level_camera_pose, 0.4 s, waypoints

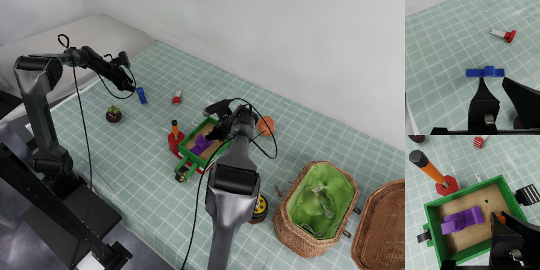R 53 728 579, -25 86 43, 86 -1 51, 16. L -305 748 858, 52 82 25, 38 4 -92, 42. Camera 826, 0 79 62, 100 1 0
R513682395475586543586499551016 L424687465552582525538504408042

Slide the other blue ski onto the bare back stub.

R513682395475586543586499551007 L425688464553582523538501408041
